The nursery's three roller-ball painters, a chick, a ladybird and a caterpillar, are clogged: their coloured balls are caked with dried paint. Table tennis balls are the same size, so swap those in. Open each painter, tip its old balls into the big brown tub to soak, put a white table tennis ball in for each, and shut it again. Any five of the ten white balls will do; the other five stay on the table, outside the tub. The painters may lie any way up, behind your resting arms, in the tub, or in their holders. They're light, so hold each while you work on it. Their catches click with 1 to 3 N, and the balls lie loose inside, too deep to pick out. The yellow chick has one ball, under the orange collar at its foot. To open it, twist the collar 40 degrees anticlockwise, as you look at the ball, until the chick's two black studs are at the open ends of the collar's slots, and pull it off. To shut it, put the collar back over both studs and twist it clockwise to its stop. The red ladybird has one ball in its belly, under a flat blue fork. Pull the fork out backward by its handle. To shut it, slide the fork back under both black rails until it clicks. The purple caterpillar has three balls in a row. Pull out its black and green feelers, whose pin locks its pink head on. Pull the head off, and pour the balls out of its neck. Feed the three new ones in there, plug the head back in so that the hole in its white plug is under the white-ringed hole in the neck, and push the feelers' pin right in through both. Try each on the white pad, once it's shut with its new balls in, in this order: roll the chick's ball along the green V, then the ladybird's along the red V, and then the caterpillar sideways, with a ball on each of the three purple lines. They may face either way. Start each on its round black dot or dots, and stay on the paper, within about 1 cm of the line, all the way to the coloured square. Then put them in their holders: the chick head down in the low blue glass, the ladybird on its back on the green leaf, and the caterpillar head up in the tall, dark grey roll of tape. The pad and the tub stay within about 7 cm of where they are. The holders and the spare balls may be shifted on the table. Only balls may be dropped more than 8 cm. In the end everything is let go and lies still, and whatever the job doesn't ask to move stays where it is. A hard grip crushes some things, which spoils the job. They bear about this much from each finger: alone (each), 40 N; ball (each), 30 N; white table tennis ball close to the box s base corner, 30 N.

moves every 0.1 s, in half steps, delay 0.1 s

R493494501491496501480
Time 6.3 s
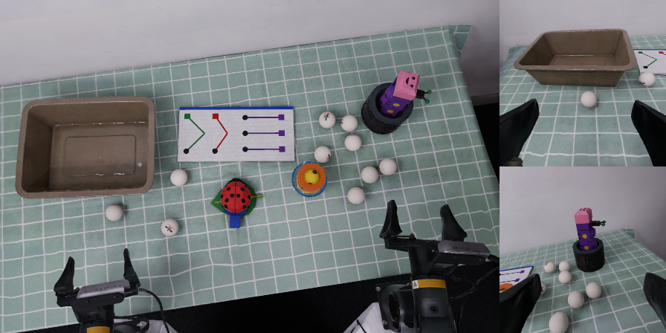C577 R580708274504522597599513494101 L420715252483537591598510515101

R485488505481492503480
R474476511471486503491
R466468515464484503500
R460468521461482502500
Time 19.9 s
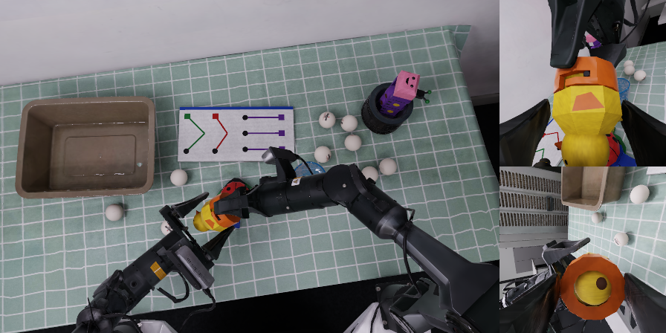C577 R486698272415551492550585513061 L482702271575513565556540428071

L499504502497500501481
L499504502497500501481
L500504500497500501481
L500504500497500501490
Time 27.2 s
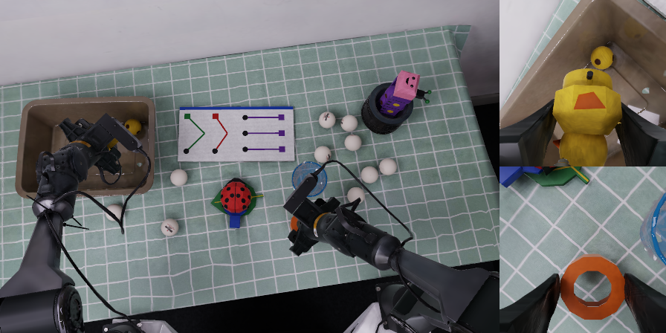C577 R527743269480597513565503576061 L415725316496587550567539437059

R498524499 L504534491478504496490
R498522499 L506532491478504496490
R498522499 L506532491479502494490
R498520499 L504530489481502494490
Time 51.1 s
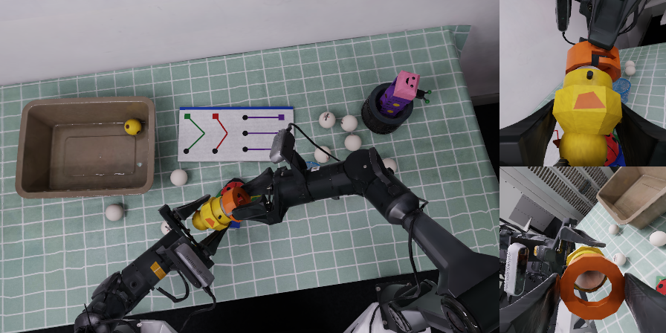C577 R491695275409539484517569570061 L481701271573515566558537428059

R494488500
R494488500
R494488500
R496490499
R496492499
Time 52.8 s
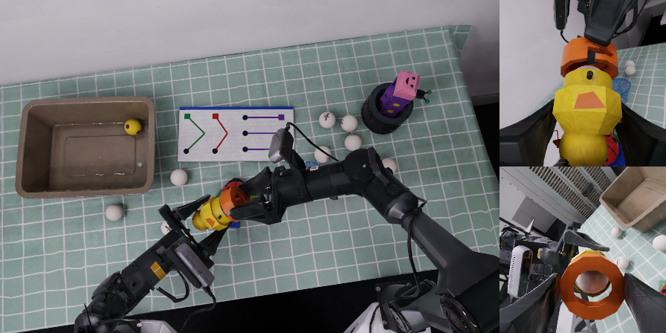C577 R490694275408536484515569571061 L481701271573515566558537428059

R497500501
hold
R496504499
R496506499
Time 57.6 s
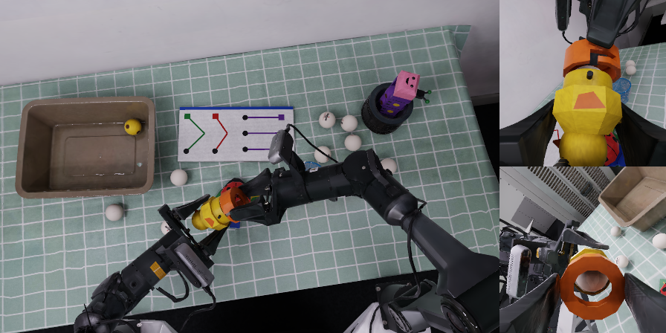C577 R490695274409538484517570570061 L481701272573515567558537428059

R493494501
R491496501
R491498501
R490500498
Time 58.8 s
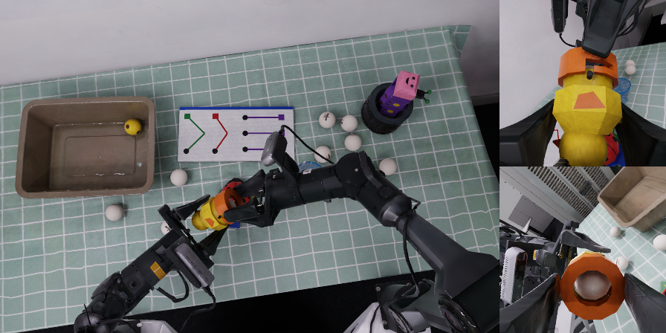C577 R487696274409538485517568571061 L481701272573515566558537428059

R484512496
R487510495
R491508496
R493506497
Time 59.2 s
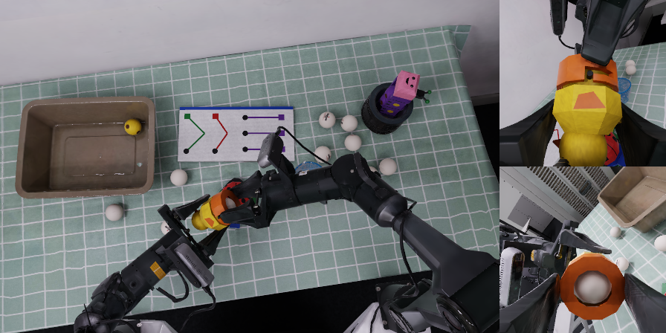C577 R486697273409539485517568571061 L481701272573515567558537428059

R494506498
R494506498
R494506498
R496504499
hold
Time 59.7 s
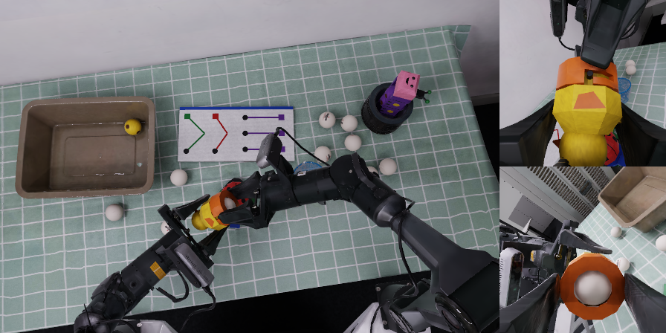C577 R485697273409538484516569571061 L481701272573515567558537428059

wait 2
R498502499496502499490
R496504499491506496490
R497504501483510493490
R497504501478514491490
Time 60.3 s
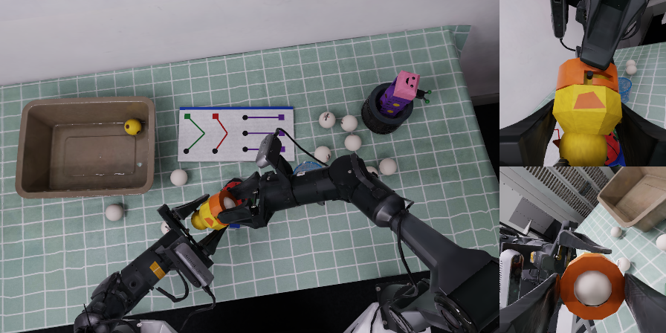C577 R485697273409538485518571568061 L481701272573515567559537428059

R499504502470520488490
R500500500500500500490 L502496501
R500500500500500500490 L501494503506500502490
L500494504506500502490
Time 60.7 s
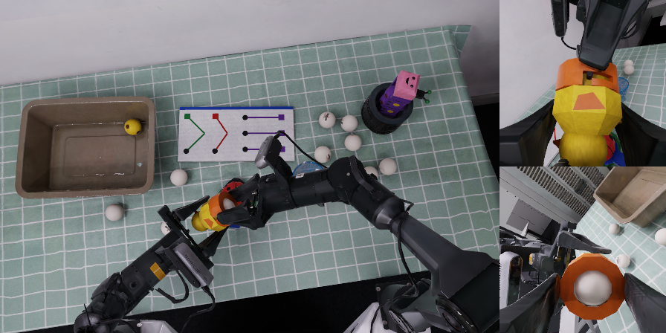C577 R485698273409540486520571568061 L481702271573516567559535427059

L501494503
L502496501
L502496501
R501500498501498503490 L502496501
R501500498506494507490 L502496501
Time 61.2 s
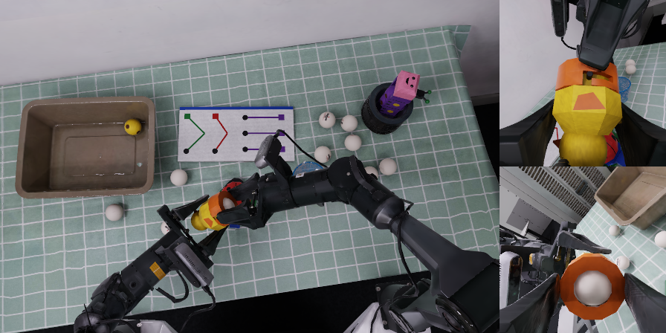C577 R485698273409539486520570568061 L481702272573516567559536428059

R501502498505494504490 L502496501
R500502496503494503490
R500504496
R500504496
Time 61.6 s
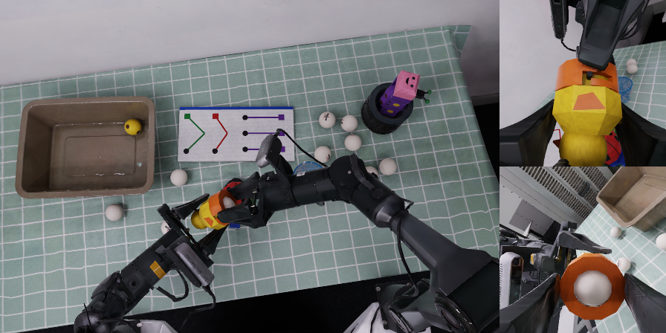C577 R485697273409538485518571568061 L481701272573515567558539428059

R500502496
R500502496
R500502496
R500502496
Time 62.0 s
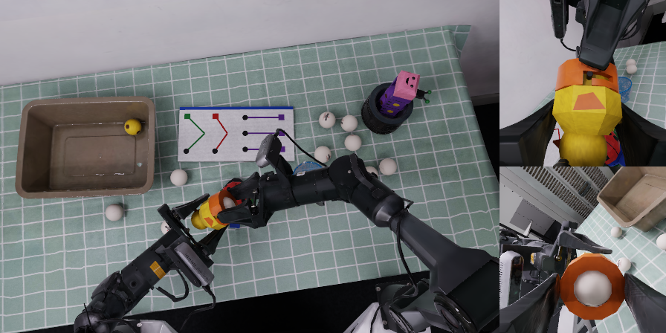C577 R485697273409537485517570569061 L481701272573516567558537428059

hold
hold
hold
hold
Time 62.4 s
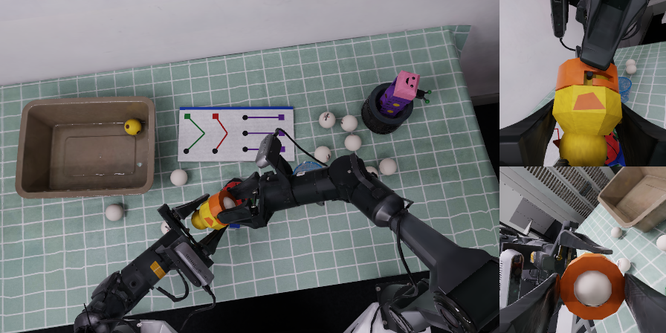C577 R485697273409537485517570570061 L481701272573516567558537428059

R508496501498500499490
R516490504496502500490
R520488504
R523488503497500501490
R522486504 L497502503
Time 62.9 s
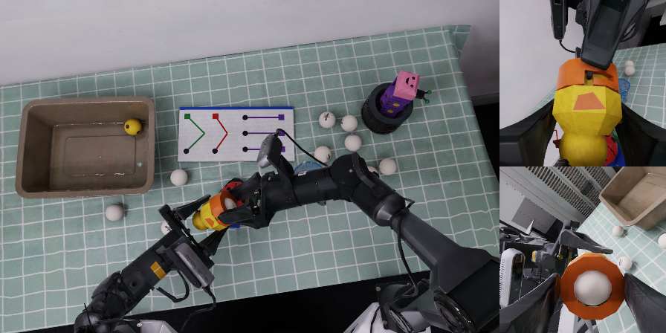C577 R486697273408536483515571568061 L482701271574515566558536427059

R523486507 L494502504
R525486508 L494502504
R525486508 L497504503
R519488507 L497504503
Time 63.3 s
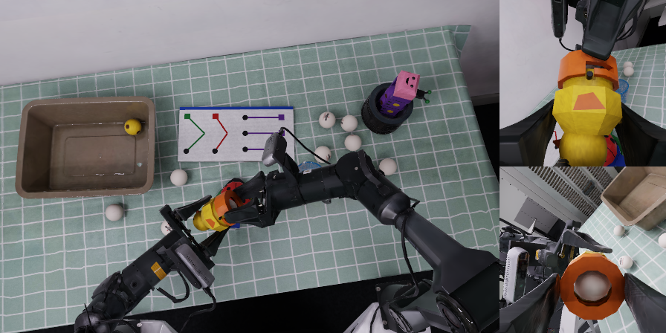C577 R488696273408536482515571569061 L482701271574515566557537427059

R515492506 L497502503
R511492504 L495502502
R511492504 L497504503
R511492504 L497502503
R511492504 L497502503
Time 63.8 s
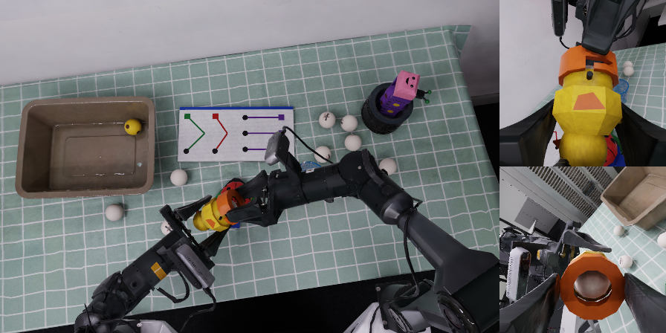C577 R489695274408536483515571568061 L482701271574515566557537427059

R507494503 L497504503
R504496501
R502494501 L501504498
R499496502 L501504496
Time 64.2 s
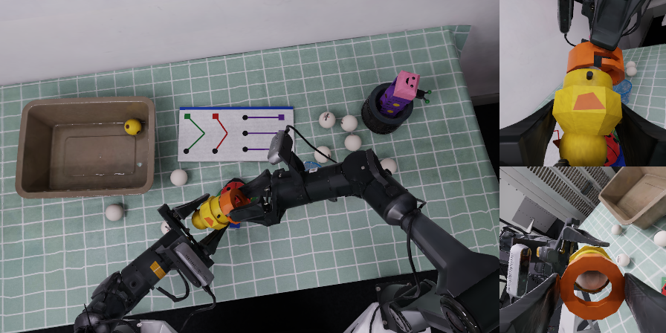C577 R490695274409537483516571569061 L481701272573514567559537428059

L501504496
L503504497
L503504497
L501504496
L501502496
L501502498
hold
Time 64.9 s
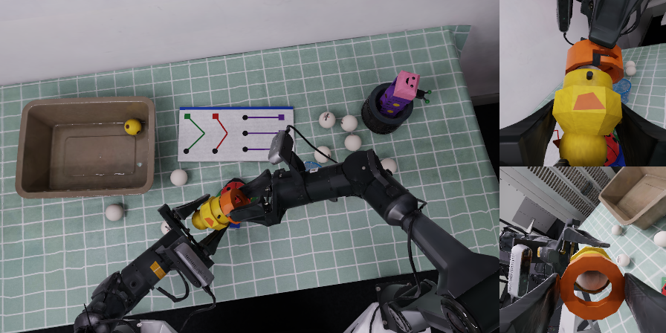C577 R490695274409537483516571569061 L481701272573515566558537428059

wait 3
R499496504507502499490
R496492505512504498490
R496492505510504497490
R498496506507502499490
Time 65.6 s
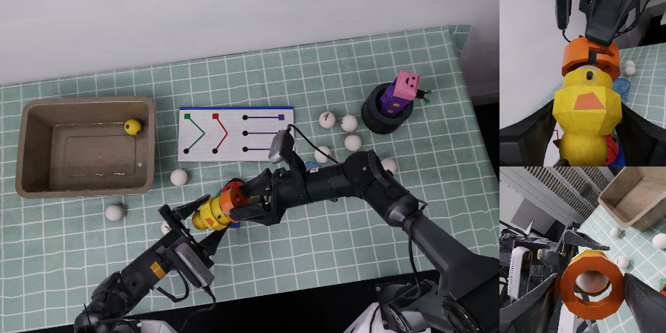C577 R490694274408537486517569570061 L481701272573515566558537427059

R499498504
R499498504
R499498504
R499498504
R499498504
hold
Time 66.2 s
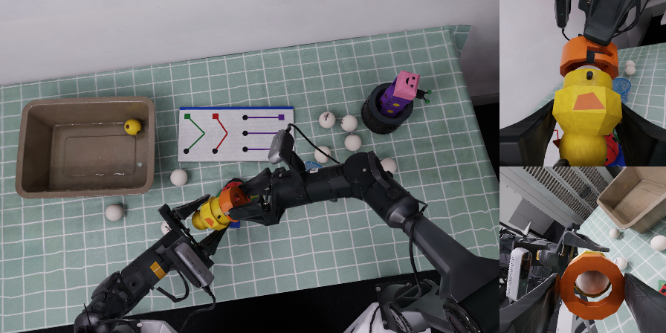C577 R490694275408538486518569570061 L481701272573515566558537427059

hold
hold
hold
hold
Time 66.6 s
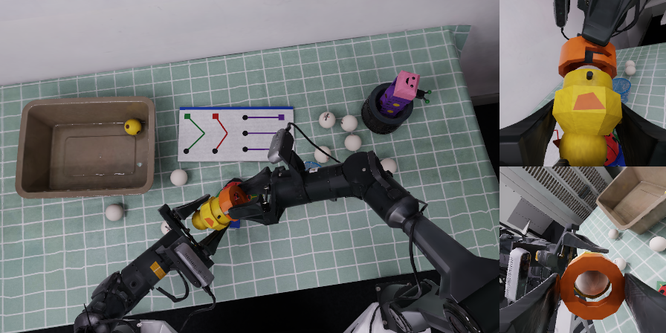C577 R489693275408538487518568572061 L481701272573515566558537427059

hold
hold
R501500498
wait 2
R501504498
R498504499
R496506499
R494508498
R494508498
R493508497
R493510497
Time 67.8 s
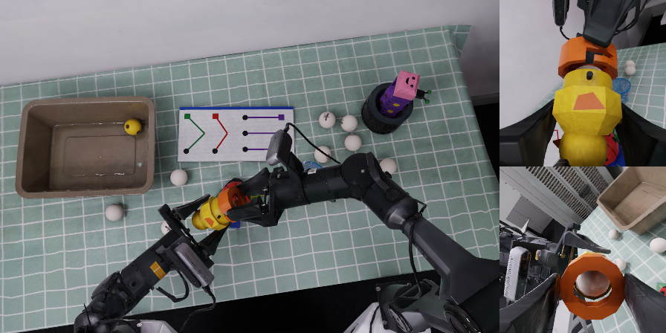C577 R489694274409538487517566573061 L481701272573515566558537427059

R491512496
R488514497
R490516498494502498490
R489518496492502499490
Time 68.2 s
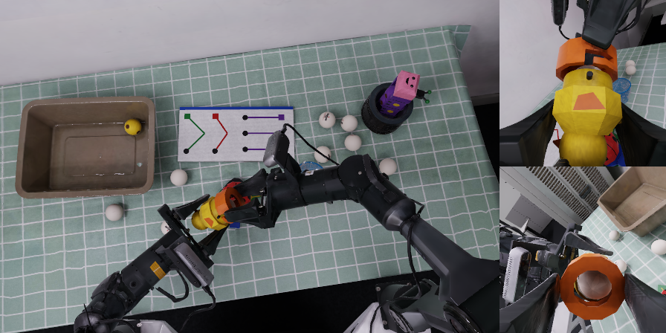C577 R487694274409538487517565574061 L481701272573516567559537428059

R487520495492500499490
R488518493492500499490 L504496500
R500500500500500500490 L504494500
R500500500 L507492499
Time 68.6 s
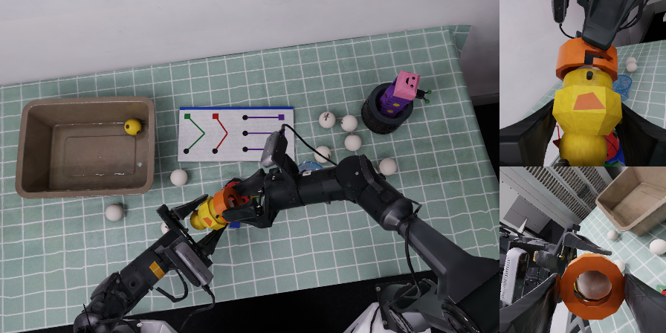C577 R487695274409539488518565573061 L480702272572517567559536428059

L507490499
L507492499
L505492498
L505492498
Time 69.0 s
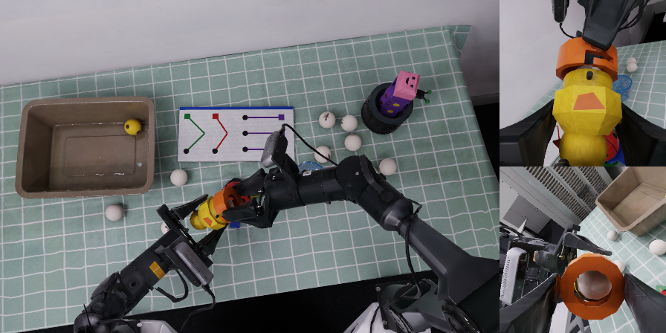C577 R487695274409539488518565574061 L480702272572517567559536428059

R504500500496500500490 L505494498
R510498502493500501490 L504494500
R514496503491500501490 L504494500
R516496502491500501490 L502496501
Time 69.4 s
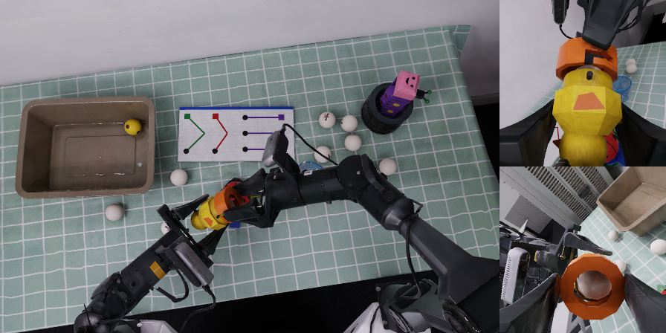C577 R488694274408538487517567572061 L481701272573516567559536428059

R512498503494500500490
R508500501 L496504500
R504502500 L495508502
R504502500 L494508504
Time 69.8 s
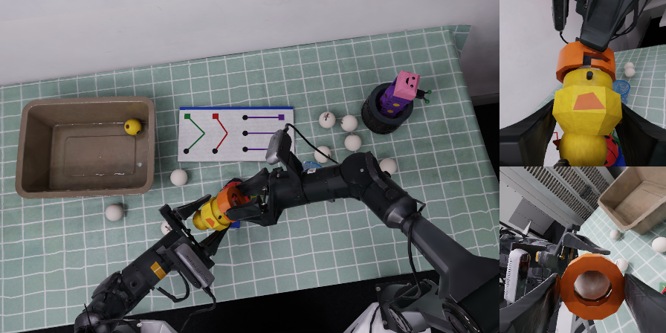C577 R489694274408537486517568571061 L482700271574514566558537427059

R504502500 L494508504
L495508502
L495508502
L495508502
L495506502
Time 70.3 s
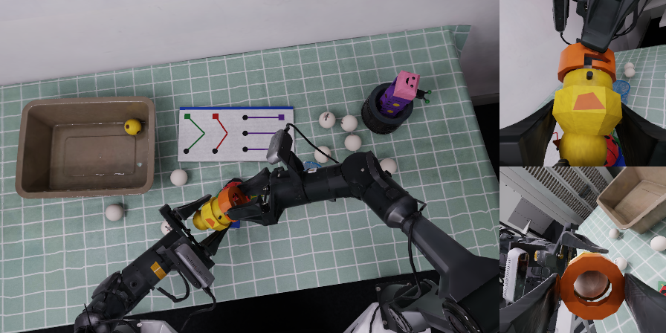C577 R489694275408538486518568571061 L482700271574514566558537427059

L496506500
L496506500
L497506501
L497504501
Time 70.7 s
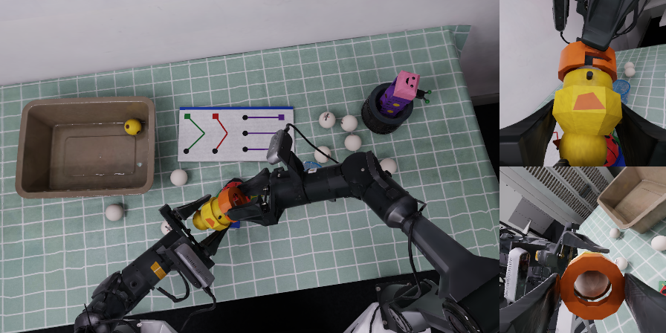C577 R489694274408538486517569571061 L481700271574514566558537427059

L497504501
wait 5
R501500498501500498490
hold
hold
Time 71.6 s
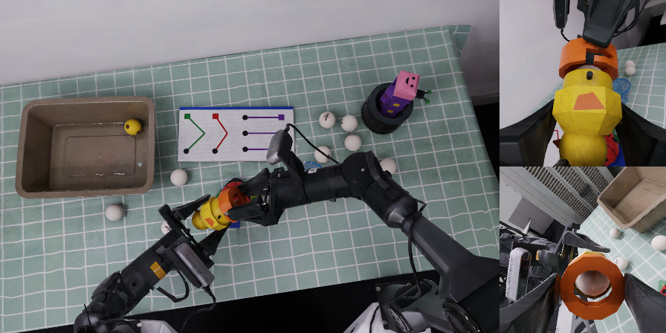C577 R489694274409538486518569571061 L481701272573515566558537427059

R498500499
hold
R496502499
R494502500
R494504500
R492506499
R489508500
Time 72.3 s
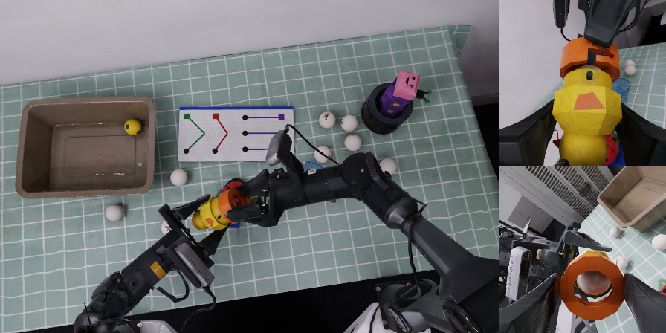C577 R489694274409539485518568571061 L481701272573515566558537427059

R487510499
R485512500
R482516497
R480518496
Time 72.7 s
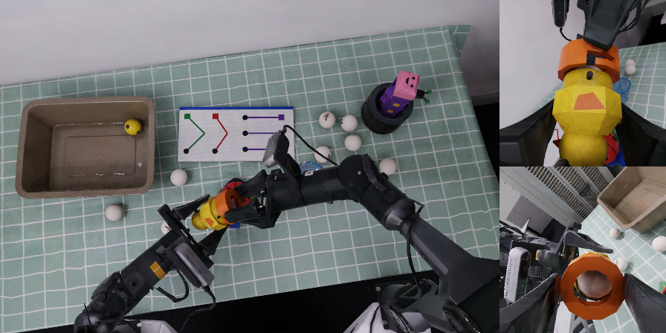C577 R487694274409539487518567572061 L480702272573516567559537428059

R479520494 L503496499
R500500500500500500490 L505492498
R500500500 L508490497503504497490
L510488497505504498490
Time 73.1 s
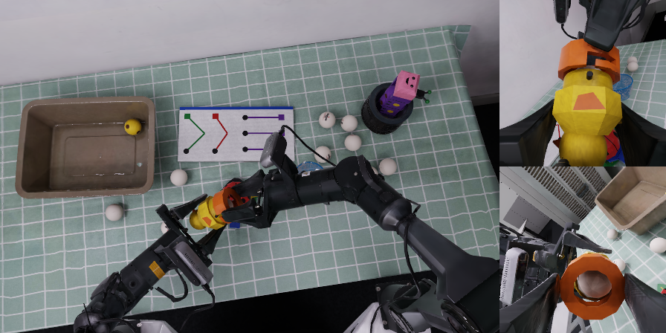C577 R487696274409539488519566572061 L480703272572517568559536428059

L508488497505504498490
R503498499 L508488497
R508494501497498501490 L507490499
R512492503495498502490 L507490499
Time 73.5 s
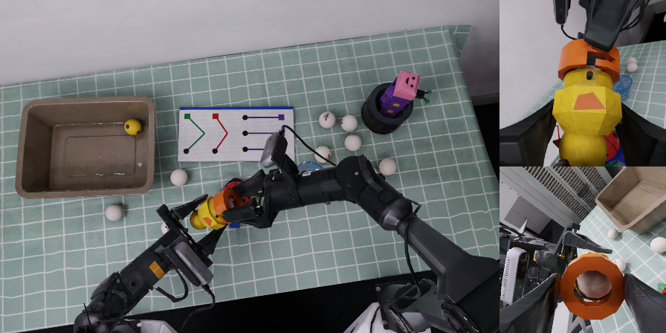C577 R487695274409539487518567572061 L480702272572516567559536428059

R512490503495498502490 L504494500
R508492501
R506496502 L493508501
R503498503 L492512503497496503490
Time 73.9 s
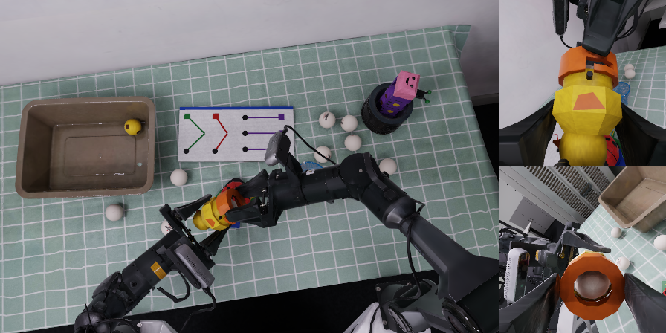C577 R488694274408537485517569570061 L482700271574513566558538427059

R503498503 L492510503495496502490
R503498503 L492510503495496502490
R503498503 L493510501
L495508502
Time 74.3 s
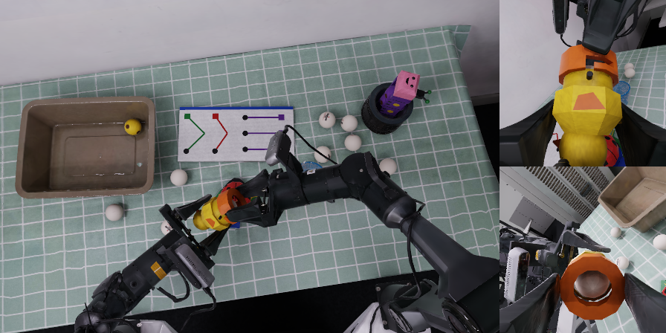C577 R489694274409538485517569570061 L482700271574514566558537427059

L496506500
L497502501
hold
hold
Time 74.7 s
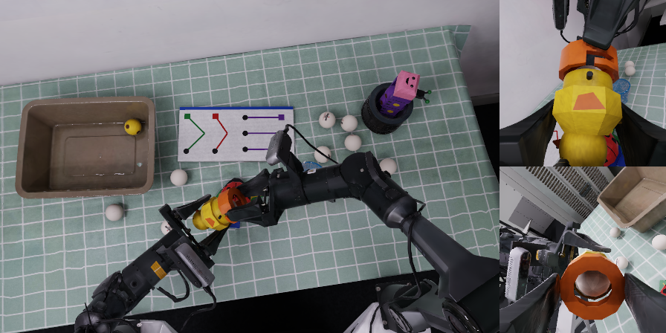C577 R489694274409538485517569571061 L481701272573515566558537427059

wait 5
R501498503
R505498504
R505498504
hold
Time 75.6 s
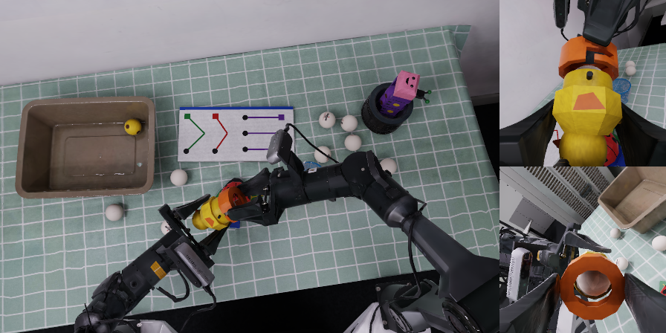C577 R489694275408537485517569570061 L481701272573515567558537428059

hold
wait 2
R500502500501500498490
hold
hold
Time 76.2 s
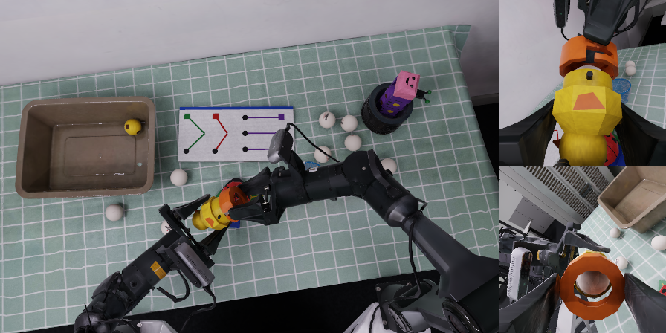C577 R490694275409538485517569571061 L481701272573515567558537428059

R499502502501500496490
R497502501
hold
R496504500
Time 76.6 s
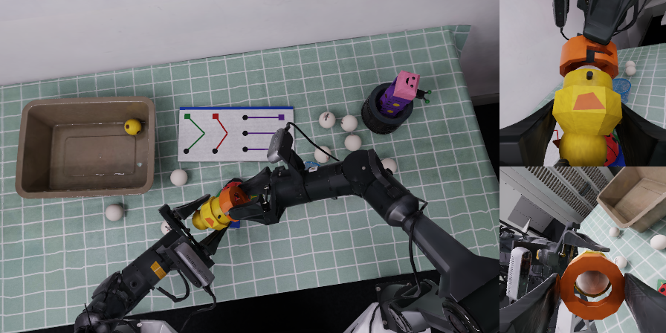C577 R490694275409539485518568571061 L481701272573515567558537428059

R496504500
R494506500
R492506499
R492506499
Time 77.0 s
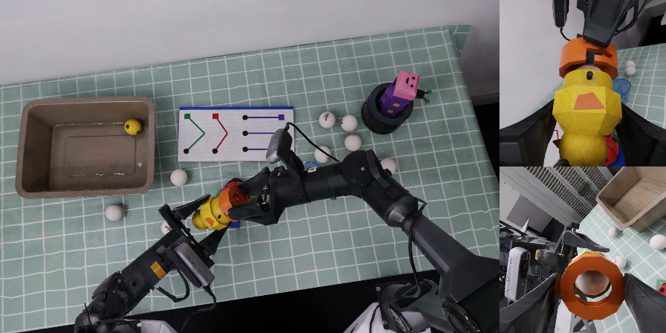C577 R489694274409539485518568571061 L481701272573515567558537428059

R492508499
R490510498
R486512497
R484516498
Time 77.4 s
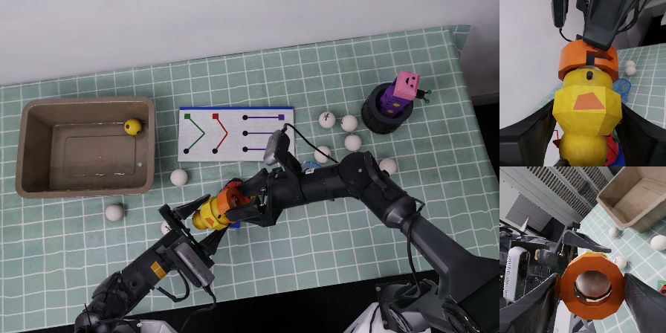C577 R488694274409540486518567572061 L481701272573515567558537428059

R484520498
R487518495
R486518492 L503496497
R500500500500500500490 L505494498
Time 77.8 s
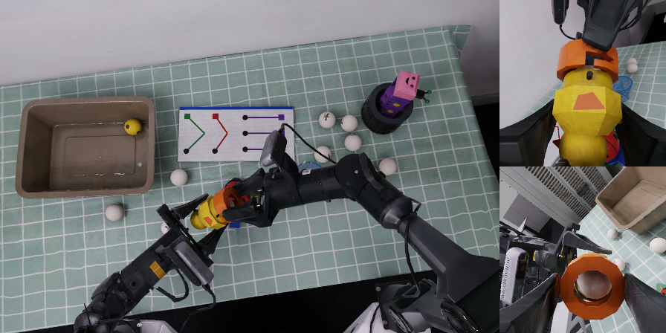C577 R487695274409540487519566573061 L480702272572517568559536428059

R500500500 L505492498
L506492496
L505492498
R503498499497500501490 L505492498
R509496499495500502490 L505492498
R509496499495498502490 L505494498
R511496500492498503490 L503496499
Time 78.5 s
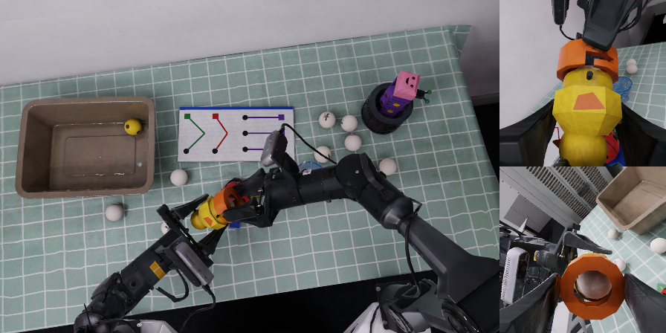C577 R487694274409539486518567572061 L481701272573515567559536428059

R514496501492500503490
R510498502495500502490 L497504501
R506500500 L495508502
R503502497 L494508504
